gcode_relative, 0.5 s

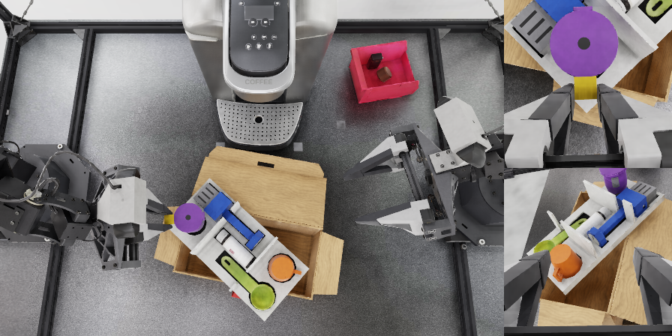R -55 -133 283, -20 91 -36, 96 12 -25, 61. L -74 158 176, 6 -62 -78, -99 -10 0, 16. Camera -165 1 815, 27 2 -96, 1 -100 -2

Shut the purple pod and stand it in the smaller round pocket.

T1 G91 G1 X0.0 Y-0.1 Z1.0 A0.3 B0.1 C-0.1 S61.9
T2 G91 G1 X0.7 Y0.7 Z-0.4 A0.1 B0.0 C0.1 S1.0
